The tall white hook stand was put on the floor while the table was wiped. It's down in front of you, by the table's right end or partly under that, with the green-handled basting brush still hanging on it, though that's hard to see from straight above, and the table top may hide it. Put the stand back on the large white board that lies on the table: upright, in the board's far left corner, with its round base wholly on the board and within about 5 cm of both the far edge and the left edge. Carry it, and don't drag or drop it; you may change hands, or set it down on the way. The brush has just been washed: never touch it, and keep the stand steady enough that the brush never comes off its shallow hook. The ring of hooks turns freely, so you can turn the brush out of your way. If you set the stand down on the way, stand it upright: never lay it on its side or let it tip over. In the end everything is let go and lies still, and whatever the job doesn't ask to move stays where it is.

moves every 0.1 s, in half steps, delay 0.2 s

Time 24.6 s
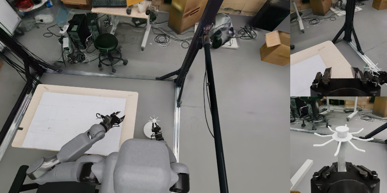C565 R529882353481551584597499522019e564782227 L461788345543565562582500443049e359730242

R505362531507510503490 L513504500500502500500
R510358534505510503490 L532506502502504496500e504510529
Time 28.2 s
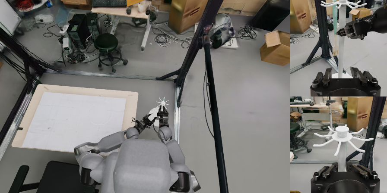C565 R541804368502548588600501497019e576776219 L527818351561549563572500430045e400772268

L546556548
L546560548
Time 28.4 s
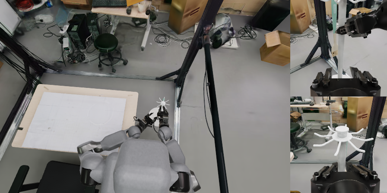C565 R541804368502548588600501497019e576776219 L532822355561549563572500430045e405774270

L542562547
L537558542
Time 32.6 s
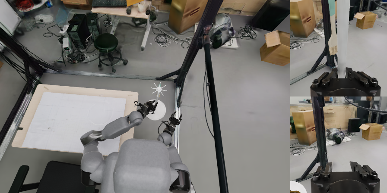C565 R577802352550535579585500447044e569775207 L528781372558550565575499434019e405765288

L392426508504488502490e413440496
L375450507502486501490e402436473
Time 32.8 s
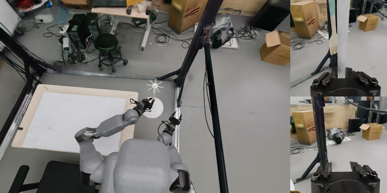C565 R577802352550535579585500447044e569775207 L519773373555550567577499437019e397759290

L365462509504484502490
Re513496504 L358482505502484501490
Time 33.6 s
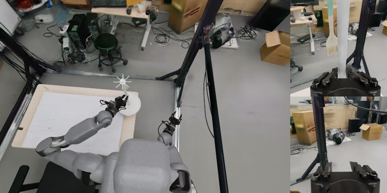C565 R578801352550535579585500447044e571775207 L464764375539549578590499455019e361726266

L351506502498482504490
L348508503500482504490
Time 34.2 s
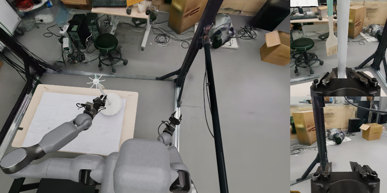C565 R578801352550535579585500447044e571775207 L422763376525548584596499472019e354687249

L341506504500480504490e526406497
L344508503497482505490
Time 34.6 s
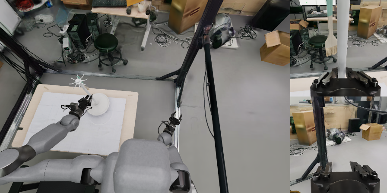C565 R578801352550535579585500447044e571775207 L393764376515549586599499484019e358670247

L338500505498480504490
L338494505500480504490
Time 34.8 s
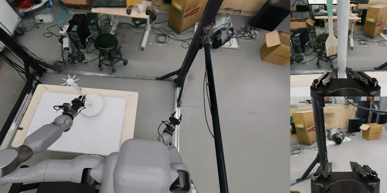C565 R578801352550535579585500447044e571775207 L379765376510550586599499490019e359667246

L338494505502480505490
L336494504500480504490
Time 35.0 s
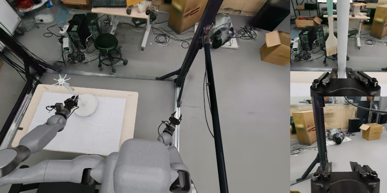C565 R578801352550535579585500447044e571775207 L364765376504550587600499496019e359666246

L337494502501480503490
L339494503501480503490
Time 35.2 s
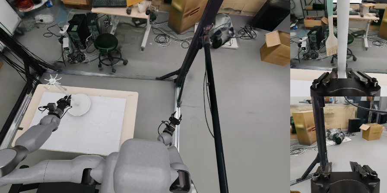C565 R578801352550535579585500447044e571775207 L350765377499550587600499502019e359666246

L338494500501480503490
L344494501501482503490e492524516
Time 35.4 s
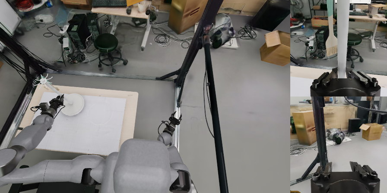C565 R578801352550535579585500447044e571775207 L335766377493550586600499508019e358668246

L350494499500482504490e491530518
L368498499498484504490
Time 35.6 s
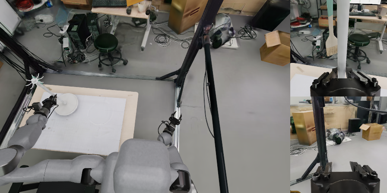C565 R578801352550535579585500447044e571775207 L321766377489549586599499514019e357672248

L383498499501486503490
L404504501501488503490
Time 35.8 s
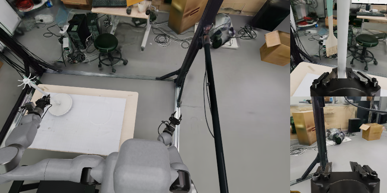C565 R578801352550535579585500447044e571775207 L312766377485550585598499518019e356674249

L417510498501490503490
L445520498501492503490
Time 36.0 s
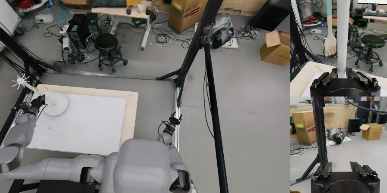C565 R578801352550535579585500447044e571775207 L300768378481550585597500522019e355680250

L464528496501494503490
L479520497
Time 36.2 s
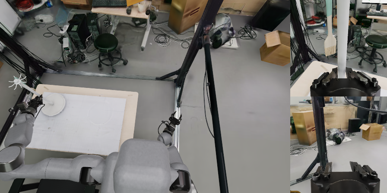C565 R578801352550535579585500447044e571775207 L296770378479549584597500524019e354685250

L484508497
L486508493
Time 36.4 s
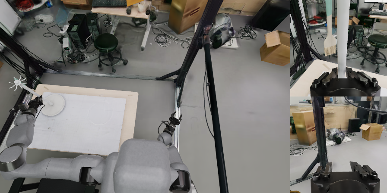C565 R578801352550535579585500447044e571775207 L295772378479549585597500525019e354687251

L488508492
L488506492
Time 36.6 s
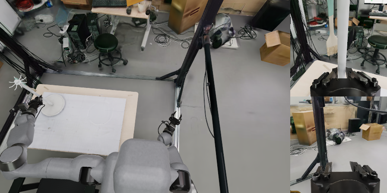C565 R578801352550535579585500447044e571775207 L294773378478548585597500525019e354688251

L489506490
L489506490
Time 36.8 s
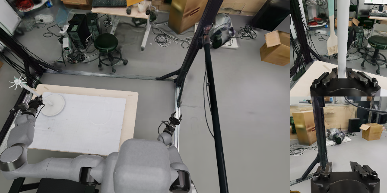C565 R578801352550535579585500447044e571775207 L294773379478548585597500525019e354688251

L489506490
L489506490
L491506491
L493506492
L495506496
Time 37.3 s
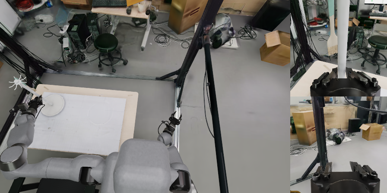C565 R578801352550535579585500447044e571775207 L294773378478548585597500525019e354688251

L497504496
L499504497
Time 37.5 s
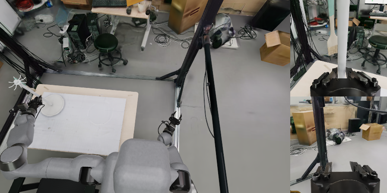C565 R578801352550535579585500447044e571775207 L293773378478548585597500525019e354688251

L499504497
L501504498
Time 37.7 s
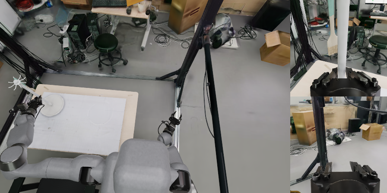C565 R578801352550535579585500447044e571775207 L293773378477548585597501525019e354688251

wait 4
L501502498498500499535
L501502498498500499535
L499498502500500500529
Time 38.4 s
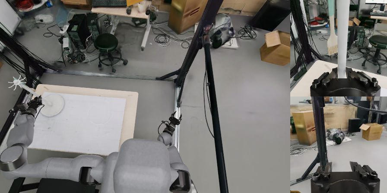C565 R578801352550535579585500447044e571775207 L293773378477549584597500526021e354688251

L501490507502502501510
L502492505
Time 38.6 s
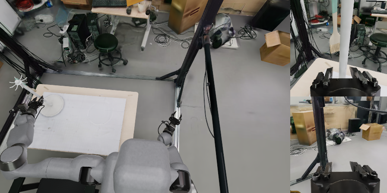C565 R578801352550535579585500447044e571775207 L293774377477550584597501526051e354688251

L503494504
L503496504
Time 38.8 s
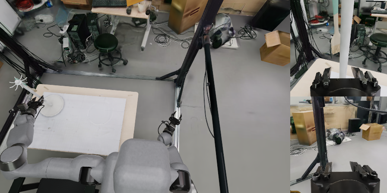C565 R578801352550535579585500447044e571775207 L293774377477550584597501525052e354688251

hold
L503496493
L506496483
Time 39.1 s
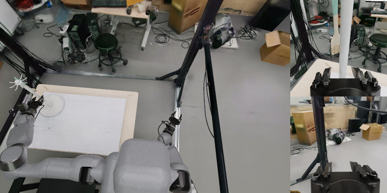C565 R578801352550535579585500447044e571775207 L293773377477549584597501525052e354688251

L509490458
L517488437
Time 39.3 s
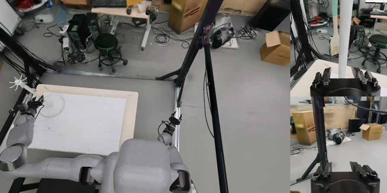C565 R578801352550535579585500447044e571775207 L293772376478549584597501525052e354685251

L521472419
L525460410
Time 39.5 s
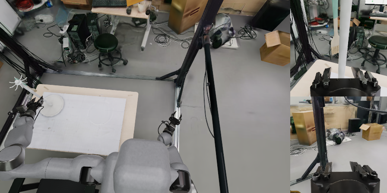C565 R578801352550535579585500447044e571775207 L294769371477548585597500526052e356678250

L522458422
L519462436
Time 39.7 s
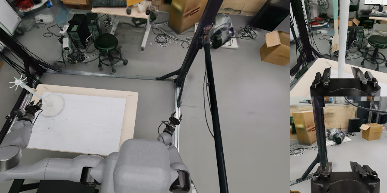C565 R578801352550535579585500447044e571775207 L297765362478548585597501525052e358668249

L515474459
L508482473
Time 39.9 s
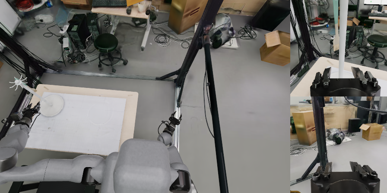C565 R578801352550535579585500447044e571775207 L299761356478549584597501525052e361661247

L506492487
L501498494
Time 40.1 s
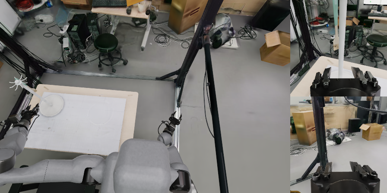C565 R578801352550535579585500447044e571775207 L300759353478549584597501525052e363658246

hold
hold
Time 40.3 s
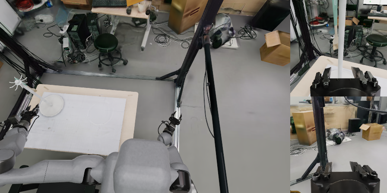C565 R578801352550535579585500447044e571775207 L300759352478550584597501525052e363657246

hold
hold
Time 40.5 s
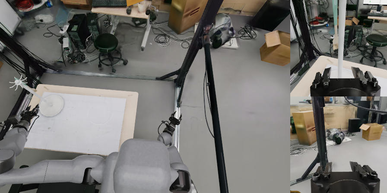C565 R578801352550535579585500447044e571775207 L300759352478550584597501525052e363657246

hold
hold
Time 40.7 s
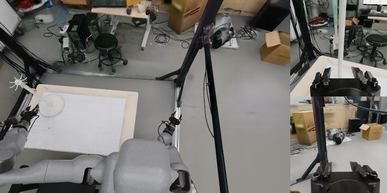C565 R578801352550535579585500447044e571775207 L300759352478550584597501525052e363657246

hold
hold
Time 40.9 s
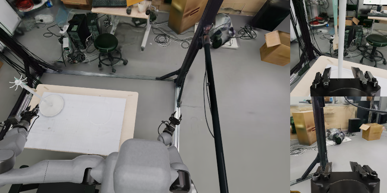C565 R578801352550535579585500447044e571775207 L300759352478550584597501525052e363657246

hold
hold
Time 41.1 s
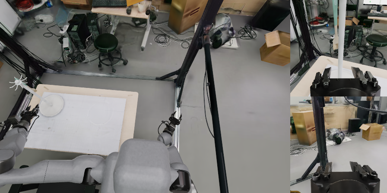C565 R578801352550535579585500447044e571775207 L300759352478550584597501525052e363657246

hold
hold
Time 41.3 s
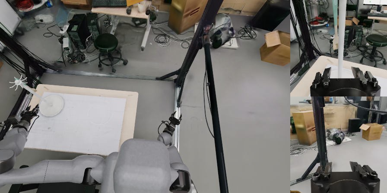C565 R578801352550535579585500447044e571775207 L300759352478549584597501525052e363657246

hold
hold
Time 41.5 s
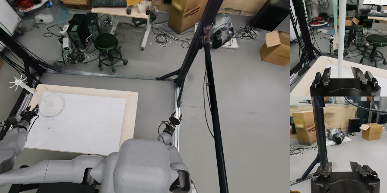C565 R578801352550535579585500447044e571775207 L300759352478549584597501525052e363657246

done
